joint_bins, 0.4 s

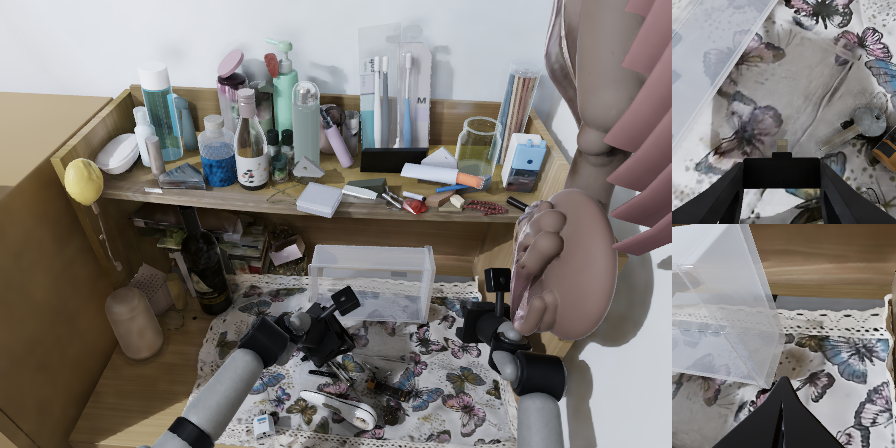R joints 5 9 10 -117 8 50 -22, 586 -211 131, 84 29 -46, 23 -96 -18, 0. L joints -11 19 -24 -100 -11 39 -48, 538 22 59, 35 -62 -70, -88 -48 -1, 42. Camera 29 19 803, 76 4 -65, 7 -100 2

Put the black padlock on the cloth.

128 128 128 128 128 128 128 0 126 101 127 154 119 129 145 86
